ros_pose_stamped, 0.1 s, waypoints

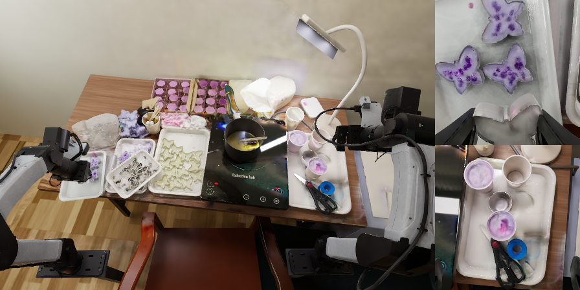R 278 -445 301, 47 -1 -88, -2 -100 0, 98. L 274 410 81, 24 1 -97, -6 -100 -3, 46. Camera -119 -38 916, 53 -3 -85, -1 -100 3
right_pose: {position: {x: 0.2784, y: -0.4455, z: 0.3013}, orientation: {x: 0.970, y: -0.008, z: 0.244, w: 0.001}}
right_gripper: {position: 0.0982}
left_pose: {position: {x: 0.2744, y: 0.4096, z: 0.0813}, orientation: {x: -0.992, y: 0.032, z: -0.123, w: 0.009}}
left_gripper: {position: 0.0460}

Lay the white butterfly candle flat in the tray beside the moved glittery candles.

right_pose: {position: {x: 0.2784, y: -0.4453, z: 0.3014}, orientation: {x: 0.970, y: -0.008, z: 0.244, w: 0.000}}
left_pose: {position: {x: 0.2603, y: 0.4057, z: 0.0613}, orientation: {x: -0.994, y: 0.044, z: -0.103, w: -0.006}}
left_gripper: {position: 0.0359}
